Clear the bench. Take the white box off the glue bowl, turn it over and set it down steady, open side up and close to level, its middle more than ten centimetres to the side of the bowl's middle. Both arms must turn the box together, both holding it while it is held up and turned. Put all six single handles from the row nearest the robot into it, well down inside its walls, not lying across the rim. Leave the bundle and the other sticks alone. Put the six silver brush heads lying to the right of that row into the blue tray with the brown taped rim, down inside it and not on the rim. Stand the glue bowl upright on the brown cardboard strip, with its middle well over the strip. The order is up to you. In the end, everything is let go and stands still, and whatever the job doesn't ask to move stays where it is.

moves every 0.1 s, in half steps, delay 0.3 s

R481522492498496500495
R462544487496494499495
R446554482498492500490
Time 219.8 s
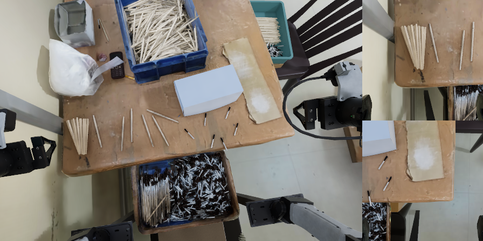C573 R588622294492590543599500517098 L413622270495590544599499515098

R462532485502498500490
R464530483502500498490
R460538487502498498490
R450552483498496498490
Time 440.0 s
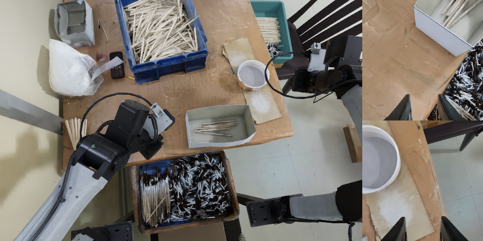C573 R601654329505589545599501487032 L486652284536587533569500427026

hold
hold
hold
hold
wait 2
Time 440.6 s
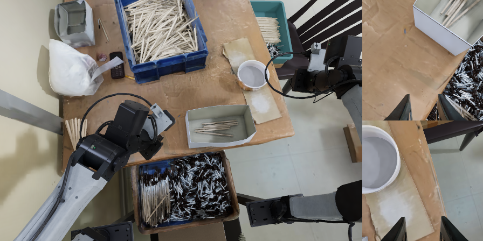C573 R601654329505589545599501487032 L486652283536587533568499427026

hold
hold
hold
hold
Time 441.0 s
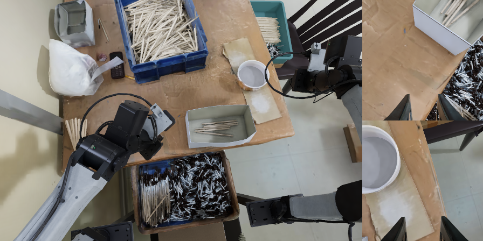C573 R601654329505589545599501487032 L486652283536587533568499427026

done
